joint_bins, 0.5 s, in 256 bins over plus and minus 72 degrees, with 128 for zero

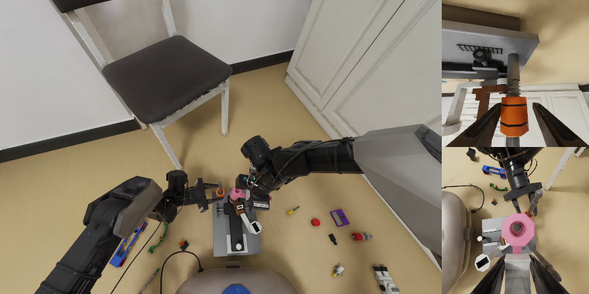R joints 35 134 -102 28 -5 -55, 366 -50 292, -3 21 -98, 100 -8 -5, 30. L joints -16 164 -93 -53 -49 -136, 411 46 164, 23 -90 -38, 97 24 2, 44. Camera 230 40 823, 51 0 -86, -1 -100 0

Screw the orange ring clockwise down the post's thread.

128 128 128 128 128 128 37 121 132 148 82 159 100 116
